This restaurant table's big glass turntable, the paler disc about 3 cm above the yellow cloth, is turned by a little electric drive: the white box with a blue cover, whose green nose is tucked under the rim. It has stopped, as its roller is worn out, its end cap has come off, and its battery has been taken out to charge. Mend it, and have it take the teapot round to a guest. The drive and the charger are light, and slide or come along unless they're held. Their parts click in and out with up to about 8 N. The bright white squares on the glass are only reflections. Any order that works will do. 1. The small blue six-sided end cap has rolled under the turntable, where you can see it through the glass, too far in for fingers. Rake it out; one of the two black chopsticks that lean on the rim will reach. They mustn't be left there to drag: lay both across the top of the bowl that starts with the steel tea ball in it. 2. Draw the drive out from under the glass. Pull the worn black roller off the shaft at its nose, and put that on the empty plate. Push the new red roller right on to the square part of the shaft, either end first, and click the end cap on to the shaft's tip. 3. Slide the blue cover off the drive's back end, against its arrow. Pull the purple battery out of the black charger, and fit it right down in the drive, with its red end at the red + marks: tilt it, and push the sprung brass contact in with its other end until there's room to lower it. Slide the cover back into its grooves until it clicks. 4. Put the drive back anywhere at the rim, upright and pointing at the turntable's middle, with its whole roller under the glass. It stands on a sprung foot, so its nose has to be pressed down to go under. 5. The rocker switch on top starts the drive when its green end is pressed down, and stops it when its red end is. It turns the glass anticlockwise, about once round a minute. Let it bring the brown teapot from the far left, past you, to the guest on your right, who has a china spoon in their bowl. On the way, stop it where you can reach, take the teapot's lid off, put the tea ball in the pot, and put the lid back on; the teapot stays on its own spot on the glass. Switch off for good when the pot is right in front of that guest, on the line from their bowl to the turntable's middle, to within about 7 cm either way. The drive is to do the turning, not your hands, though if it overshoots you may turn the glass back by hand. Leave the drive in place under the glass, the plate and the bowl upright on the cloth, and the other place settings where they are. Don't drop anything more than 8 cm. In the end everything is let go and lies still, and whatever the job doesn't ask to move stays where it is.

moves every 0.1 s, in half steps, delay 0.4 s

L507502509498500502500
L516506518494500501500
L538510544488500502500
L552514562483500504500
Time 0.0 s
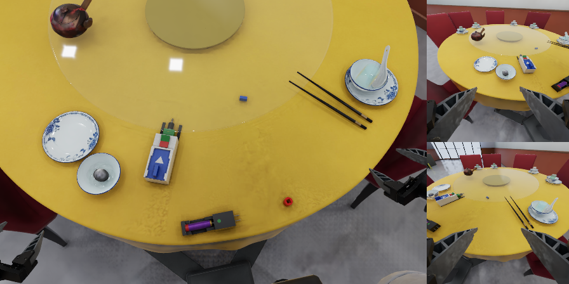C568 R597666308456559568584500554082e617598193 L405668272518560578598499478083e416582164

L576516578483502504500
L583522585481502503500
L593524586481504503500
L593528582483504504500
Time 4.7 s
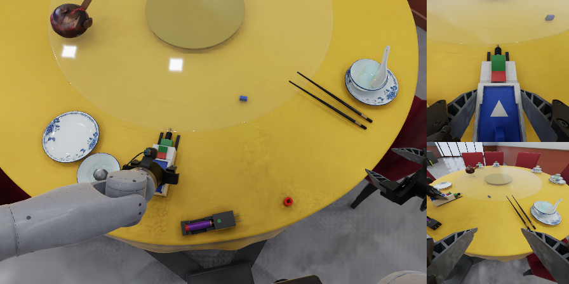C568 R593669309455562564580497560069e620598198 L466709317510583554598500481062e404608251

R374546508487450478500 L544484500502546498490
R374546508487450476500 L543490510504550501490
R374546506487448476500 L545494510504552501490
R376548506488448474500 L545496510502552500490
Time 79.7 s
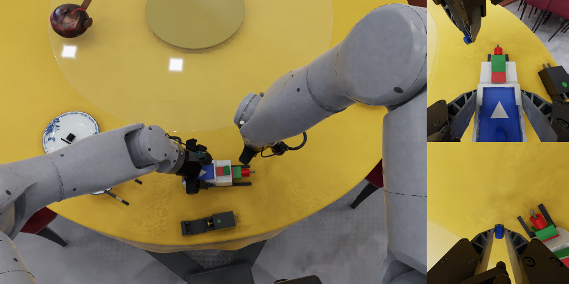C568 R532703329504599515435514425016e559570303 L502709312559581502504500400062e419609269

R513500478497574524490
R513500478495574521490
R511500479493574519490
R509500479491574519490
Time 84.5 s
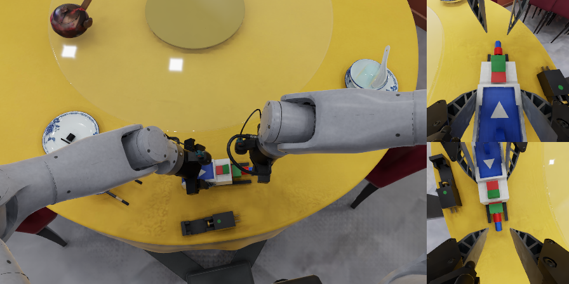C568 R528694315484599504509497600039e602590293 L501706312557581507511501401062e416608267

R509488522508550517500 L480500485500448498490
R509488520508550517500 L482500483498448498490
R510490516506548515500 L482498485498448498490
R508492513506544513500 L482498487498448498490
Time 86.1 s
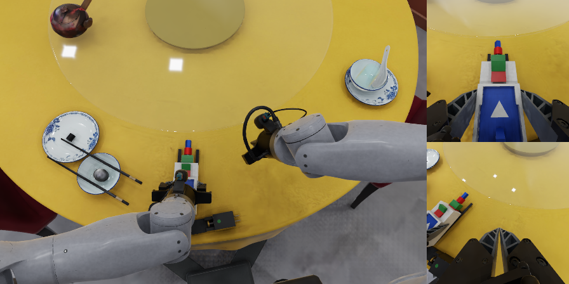C568 R528686327473588539582500557000e614596281 L484706305501581558600501498062e411630245

L501498504
L501498504
hold
hold
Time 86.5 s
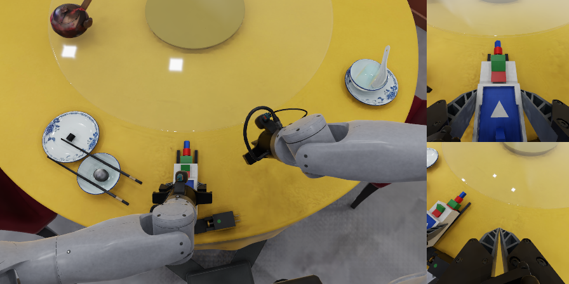C568 R528686327474588539582500557000e614597281 L484707305499581558600501500062e412631245

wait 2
L499508506
L500518512
L500518516496500499490
L499514518490500499490
L499508524490500501490
L497508524490500501490
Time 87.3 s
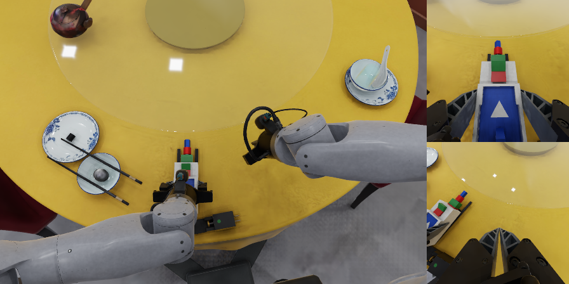C568 R528686326474588539582500557000e614597281 L484707306499581559600501500062e413631246

L499508522492500501490
L497506524
L499504524
L497504522
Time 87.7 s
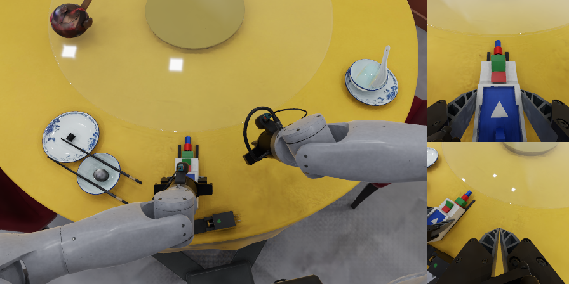C568 R528686326474588539582500557000e614597281 L484710310500585553600500500062e414631249

L497504522
L497504522
L496504526
L496504528
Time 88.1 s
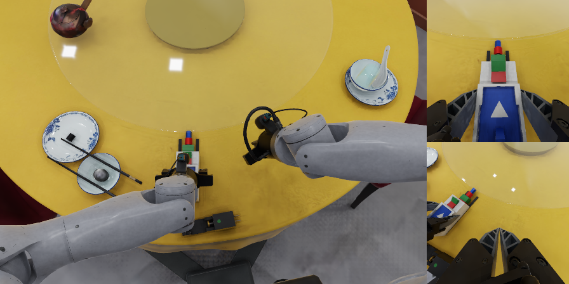C568 R528686326474588539582500557000e614597281 L484710315500585552600500500062e416630251

L495502534
L497502532
L498502530
L496502526
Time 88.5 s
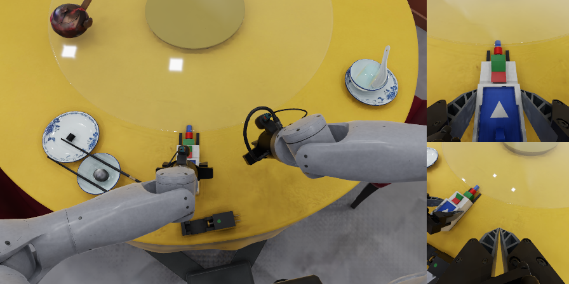C568 R528686326474588539582500557000e614597281 L485710320500585552600500500062e417630254

L496502512
L498502502
hold
hold
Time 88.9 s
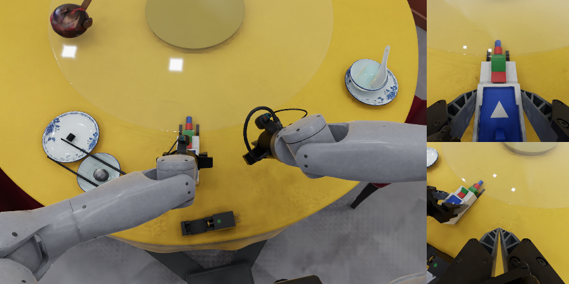C568 R528686326474588539582500557000e614597281 L484710327500585552600500500062e419630256

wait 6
L498502500498500500521
L498502500498500500521
L499490494500500500515
L502478488
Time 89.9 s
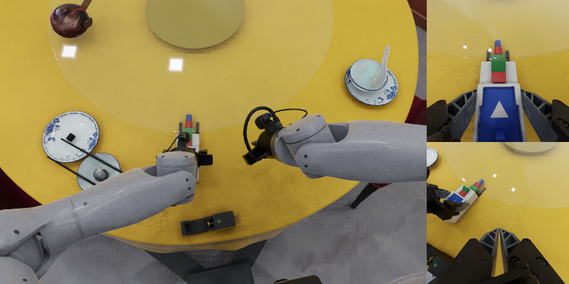C568 R528686326474588539582500557000e614597281 L484710328500585552600500500062e420630257

L499454476
L499436464
L473438466496510499500
L446450470490518501500
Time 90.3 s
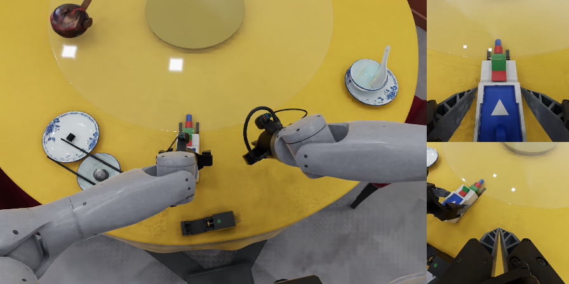C568 R528686326474588539582500557000e614597281 L484709326499586551600501500081e418628256

R490502503 L402464482485522506470
R479504507500502500500 L385474486481530505470
R451508515498506500500 L368478489479530507482
R430510520498508500500 L365480487479530507500
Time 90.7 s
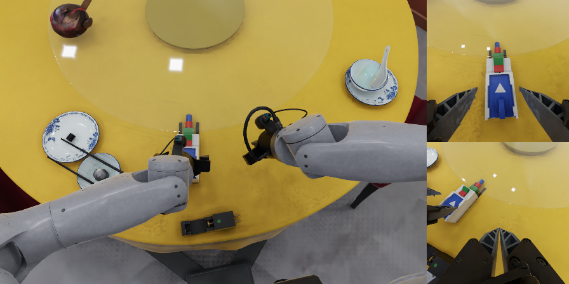C568 R528686326474588539582500557000e614597281 L481699319502587548600501494081e412623253

R414510522498508500500 L367482487481528507500
R410514521496508499500 L367486485481528507500
R406514523498508500500 L375502482485520506500
R406514523498510500500 L376518478489512505500e487456478
